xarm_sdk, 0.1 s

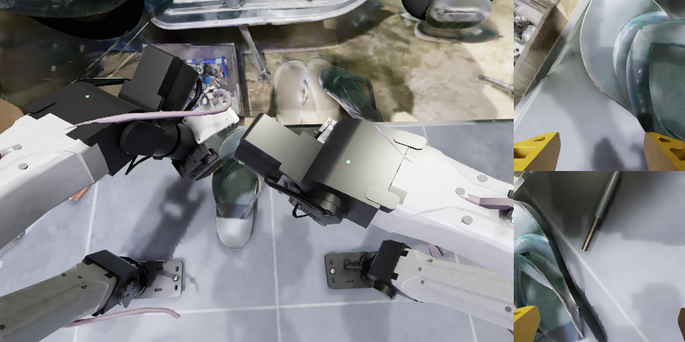R 165 -78 283, 26 -3 -97, -61 -78 -13, 94. L 244 96 271, 25 -25 -94, -82 -57 -7, 55. Camera 55 5 719, 30 -3 -95, -4 -100 2
right.set_servo_cartesian([164.7, -77.8, 283.2, -172.1, -12.7, -39.4])
right.set_gripper_position(846)
left.set_servo_cartesian([244.3, 95.9, 270.7, -175.9, -20.1, -56.5])
left.set_gripper_position(500)

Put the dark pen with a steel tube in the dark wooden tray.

right.set_servo_cartesian([183.5, -112.3, 294.6, -169.9, -11.3, -46.6])
right.set_gripper_position(847)
left.set_servo_cartesian([236.0, 59.3, 260.6, -178.7, -21.2, -57.4])
left.set_gripper_position(491)
